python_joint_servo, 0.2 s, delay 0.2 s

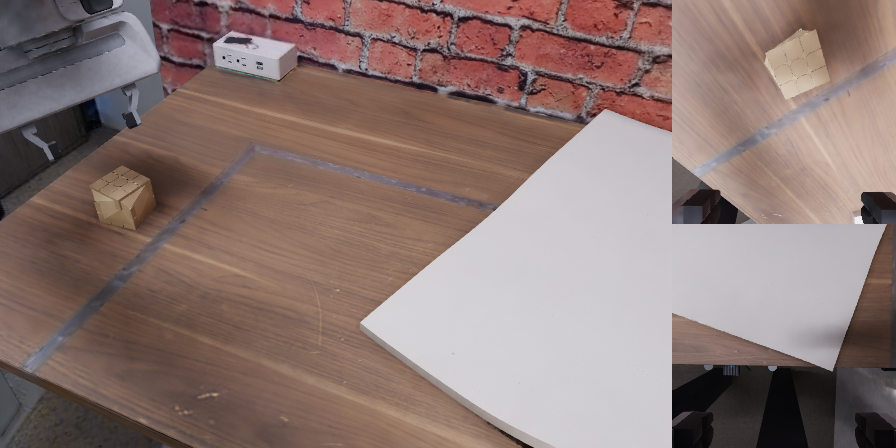R joints 0 -37 1 -159 -1 120 46, 326 -248 301, -2 -3 -100, 1 -100 3, 78. L joints 19 29 18 -103 -24 109 37, 503 540 168, -13 -39 -91, 83 -54 11, 77. Camera 73 54 546, 69 30 -66, 40 -92 0
right.servo_j([0.006, -0.654, 0.016, -2.778, -0.020, 2.100, 0.802])
right.gripper.move(0.078)
left.servo_j([0.327, 0.513, 0.309, -1.792, -0.414, 1.899, 0.649])
left.gripper.move(0.077)

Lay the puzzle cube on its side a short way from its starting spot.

left.servo_j([0.406, 0.705, 0.300, -1.553, -0.491, 1.795, 0.553])
left.gripper.move(0.078)
